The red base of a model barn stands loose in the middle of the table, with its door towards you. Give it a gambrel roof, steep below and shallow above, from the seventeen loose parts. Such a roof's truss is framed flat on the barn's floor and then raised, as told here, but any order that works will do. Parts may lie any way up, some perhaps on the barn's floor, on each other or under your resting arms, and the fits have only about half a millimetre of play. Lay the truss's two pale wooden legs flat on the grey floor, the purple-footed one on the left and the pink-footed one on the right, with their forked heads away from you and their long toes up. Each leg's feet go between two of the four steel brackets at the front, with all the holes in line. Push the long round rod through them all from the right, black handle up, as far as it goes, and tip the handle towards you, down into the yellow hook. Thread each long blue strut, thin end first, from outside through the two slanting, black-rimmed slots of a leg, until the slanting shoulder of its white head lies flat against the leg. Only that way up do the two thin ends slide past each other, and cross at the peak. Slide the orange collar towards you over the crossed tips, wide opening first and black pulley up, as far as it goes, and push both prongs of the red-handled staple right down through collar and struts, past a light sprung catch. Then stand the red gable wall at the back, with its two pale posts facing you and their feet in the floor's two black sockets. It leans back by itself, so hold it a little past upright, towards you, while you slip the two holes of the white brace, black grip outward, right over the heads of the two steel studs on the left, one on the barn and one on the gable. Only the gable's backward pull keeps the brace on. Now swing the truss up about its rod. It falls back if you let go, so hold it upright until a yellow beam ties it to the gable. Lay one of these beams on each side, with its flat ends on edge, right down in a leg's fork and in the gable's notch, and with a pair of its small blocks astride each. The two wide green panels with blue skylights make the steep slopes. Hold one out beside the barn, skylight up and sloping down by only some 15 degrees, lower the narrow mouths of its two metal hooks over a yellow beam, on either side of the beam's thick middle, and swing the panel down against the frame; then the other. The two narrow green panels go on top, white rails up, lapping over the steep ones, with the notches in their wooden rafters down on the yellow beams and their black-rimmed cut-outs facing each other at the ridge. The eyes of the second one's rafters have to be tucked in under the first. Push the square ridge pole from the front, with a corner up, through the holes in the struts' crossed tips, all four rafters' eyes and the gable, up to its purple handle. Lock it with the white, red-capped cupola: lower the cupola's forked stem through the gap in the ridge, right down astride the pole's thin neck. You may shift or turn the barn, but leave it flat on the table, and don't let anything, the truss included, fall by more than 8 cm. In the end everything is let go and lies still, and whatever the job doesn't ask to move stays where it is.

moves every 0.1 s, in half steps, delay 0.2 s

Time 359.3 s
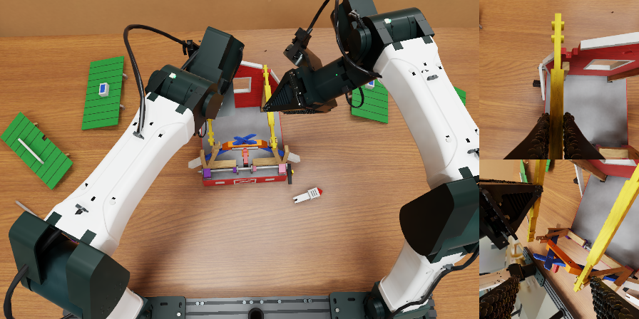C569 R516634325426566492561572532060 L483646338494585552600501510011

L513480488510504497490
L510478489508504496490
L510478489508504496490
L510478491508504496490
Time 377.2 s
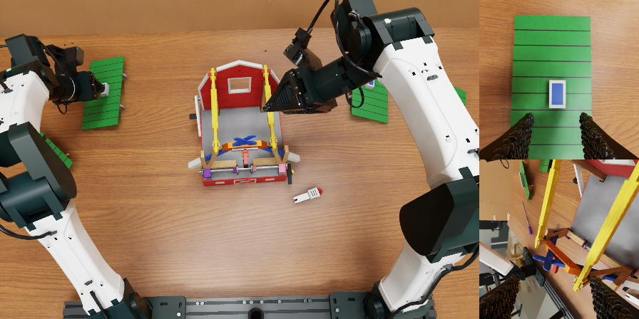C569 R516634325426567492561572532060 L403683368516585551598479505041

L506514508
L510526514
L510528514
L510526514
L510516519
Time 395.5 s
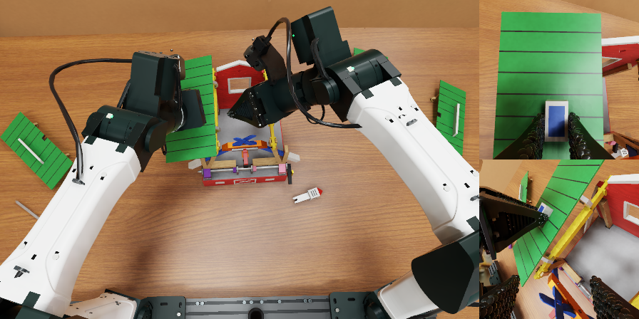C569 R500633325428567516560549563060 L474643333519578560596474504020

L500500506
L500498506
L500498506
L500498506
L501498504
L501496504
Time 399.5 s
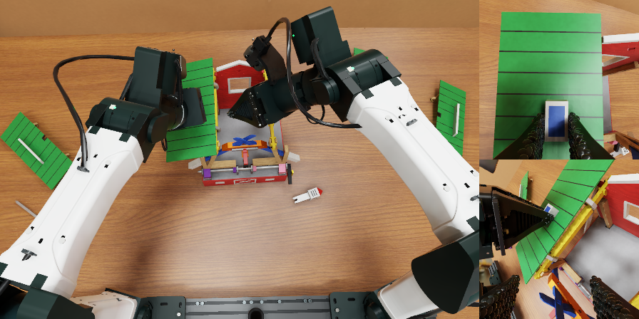C569 R500633325428567516560549563060 L474646334519581556596474505020

L499504502496500499490
L500504500
L500504500496500499490
L500504500496500501490
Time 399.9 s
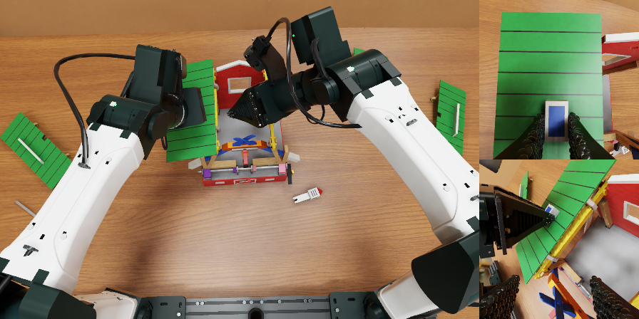C569 R500633325428567516560549563060 L474647334519582554596474505020

L497506501494500500490
L497508501494498500490
L498506499
hold
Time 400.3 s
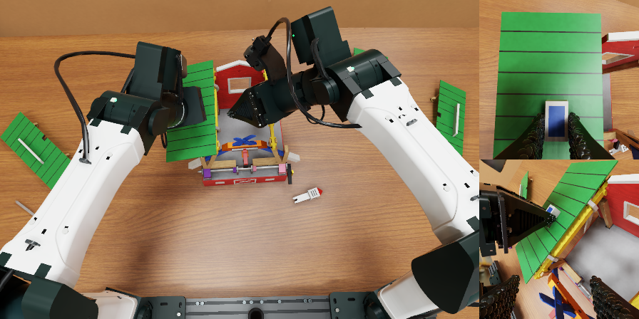C569 R500633325428567516560549563060 L474647334519583552596474506020

hold
hold
L503506497499500491490
L508508494498502480490
L506514494499504472490
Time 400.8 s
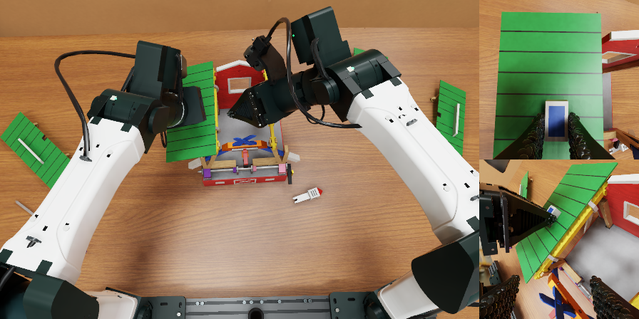C569 R500633325428567516560549563060 L474648334520583552596473507020

L508520488499504468490
L512518485499504468490
L512516483499504468490
L512516483499504468490
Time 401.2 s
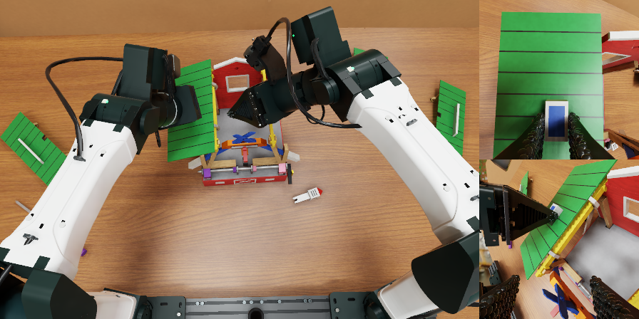C569 R500633325428567516560549563060 L473649335530580553592461507020

L515516482499506468490
L515516482497506467490
L515516482497506465490
L517516483497504465490
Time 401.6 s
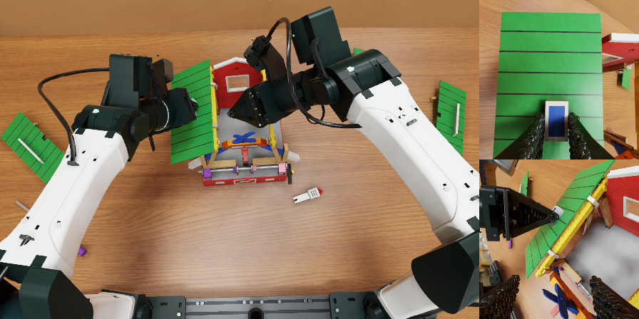C569 R500633325428567516560549563060 L473651335542574553585447507020

L517516481497504465490
L517516481497504467490
L517516481497504467490
L517516481497504467490
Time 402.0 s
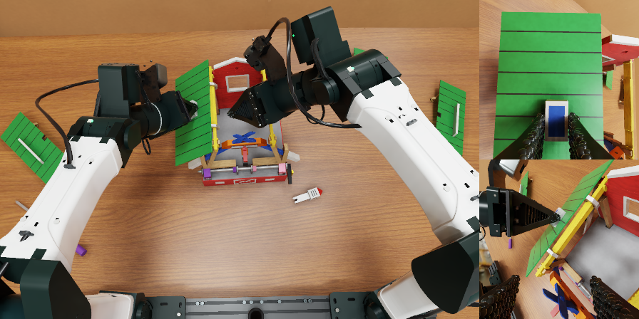C569 R500633325428567516560549563060 L473653336553565554575434506020

L517516481495504466490
L517516481495506466490
L517516481493506466490
L517518481494506464490
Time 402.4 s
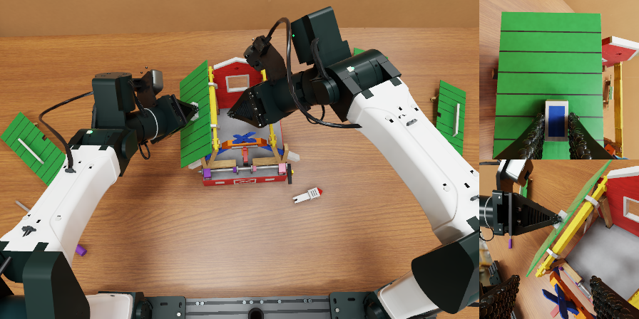C569 R500633325428567516560549563060 L474654335561557555565424505020

L519518481494506464490
L516516484496506469490
L513516488500504475490
L513512488500504483490
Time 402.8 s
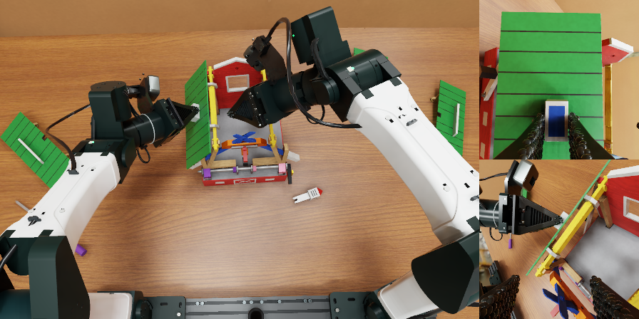C569 R500633325428567516560549563060 L475656336569546556552415505020

L511510487497504490490
L509508486498504495490
L509508486499504497490
L509508486499504497490
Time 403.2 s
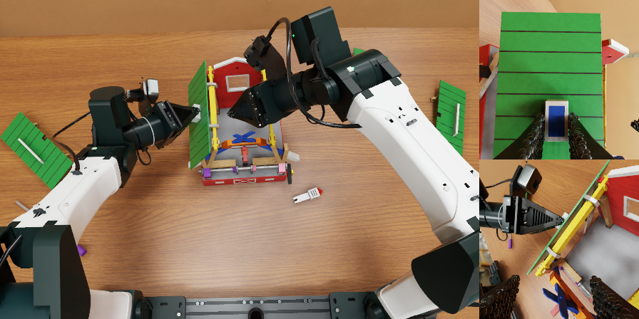C569 R500633325428567516560549563060 L475656336571541556548412504020

L509508486499504497490
L508508488499504497490
L508508488
L505506491
L503506492
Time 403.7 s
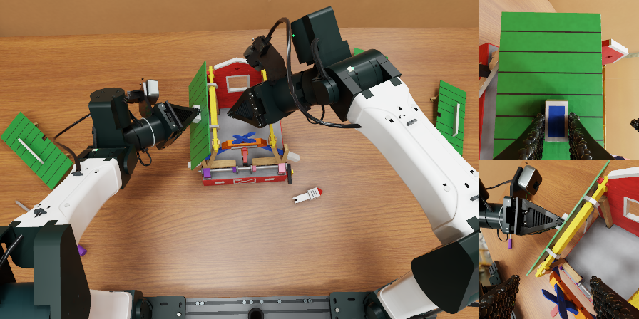C569 R500633325428567516560549563060 L475657335572540556546411504020

L501506496
L501506498
L499506497
L499504497
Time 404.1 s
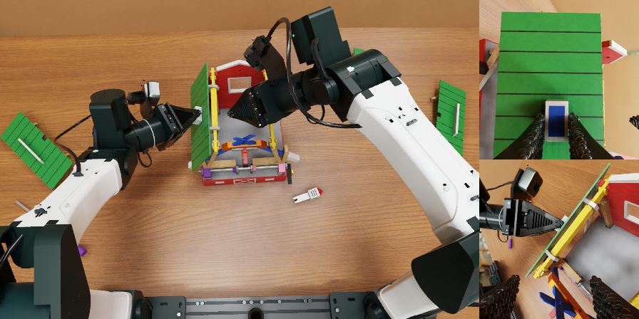C569 R500633325428567516560549563060 L476657335573540555545411504020

L499504497
L498504499
L498504499
L498504499
L498504499
L498504499
L498504499
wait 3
L500502500500500500514
L500502500500500500514
L500500500500500500510
L503492503
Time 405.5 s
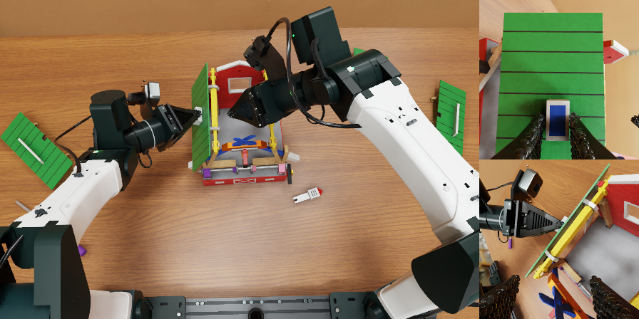C569 R500633325428567516560549563060 L476658334572541556547412505033

L503492503
L503492503
R522506523501508498482 L489480490504504499500
R542514544502516494482 L474468478509508499500
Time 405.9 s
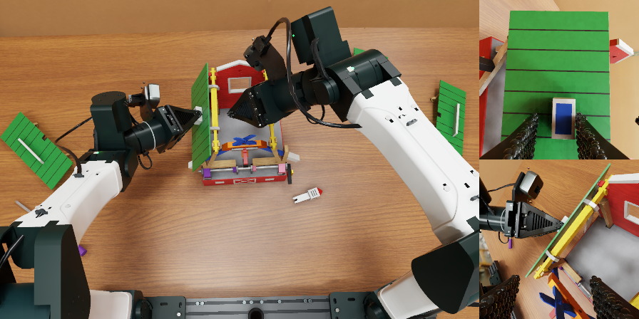C569 R500633325428567516560549563060 L476658334572541556547412505033

R557520562503520492492 L464462475510506501500
R571528576503526491500 L455458482513502505500
R575534582504526489500 L458458485513500505500
R555524562503520491500 L473462493514502503500
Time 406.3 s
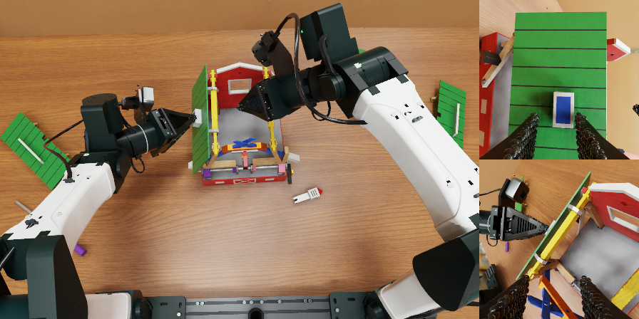C569 R507635332430568522565548559043 L470656330572543554548413506033

R556524558504520489500 L493452514513504511500
R562524564506520489500 L506444532509504518500
R576528573505524487500 L508428556514504526500
R563524562504520489500 L507438553518502521500
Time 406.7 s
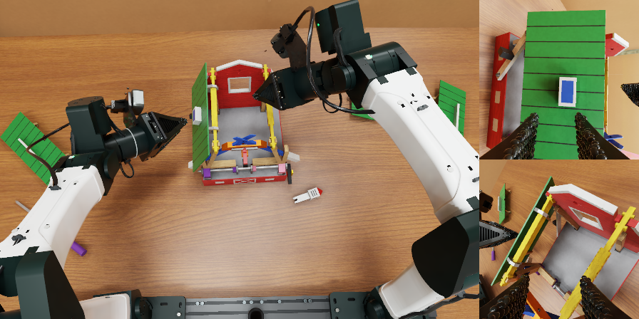C569 R513638338434570527571546554043 L468654329571547553551415508033

R562524558506520489500 L519448549515504522500
R567524562506520489500 L532452541507506524500
R580532566504524489500 L547436548510508527500
R566532555502520488500 L529442544514506522500
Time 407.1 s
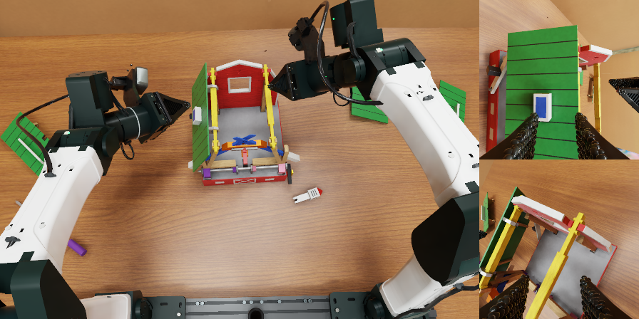C569 R521642345439571534577543547043 L473646334567554551561421503033

R567532551502520488500 L535450533512506521527
R571532552502522488500 L546456520505508521527
R585538560503526486500 L565448519507512524512
R572534549500522487500 L546452520511508517500
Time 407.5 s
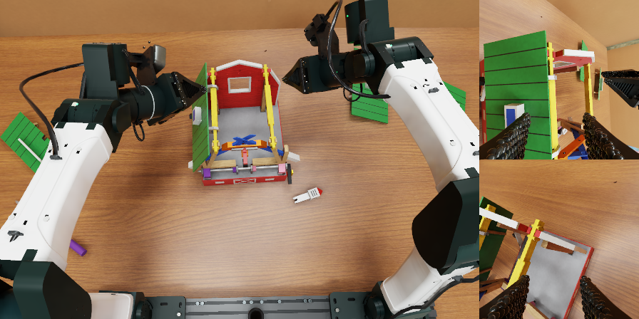C569 R530646352445573539582541540043 L480639337564561547570429498059

R571536546500522489500 L546462514509508516500
R576536548500522489500 L553474500500510517500
R590542553500526487500 L570474495500514519500
R574534543500522489500 L550474503504510512500
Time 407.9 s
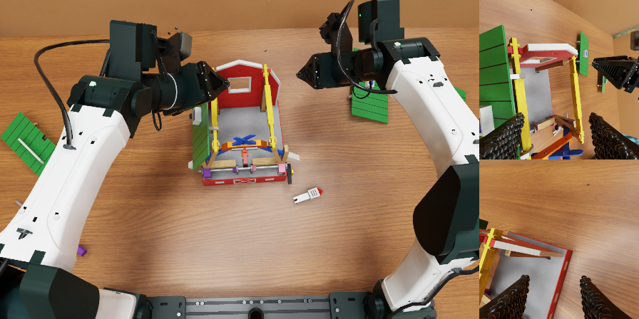C569 R539651357451575544587537533043 L490634335561567542576436493059

R575534539500522489500 L537478503506506508500
R579536541500524489500 L531484496500506506500
R592544545500526487500 L539486491497508508500
R577538535498522489500 L533484497501506504500
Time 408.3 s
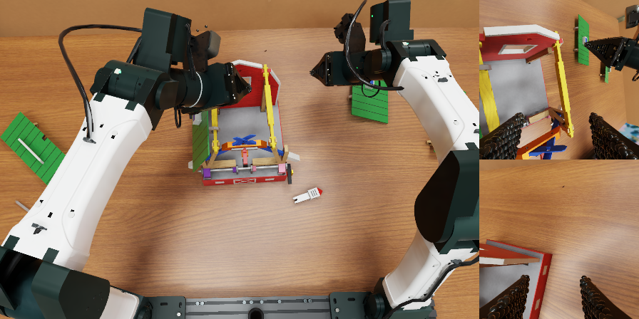C569 R548657362458577548591535525043 L498632332559572536580441488059

R578538532498522489500 L516486508
R582536531500524489500 L504486514
R597542536498528487500 L501488515
R582538527498524489500 L502488513
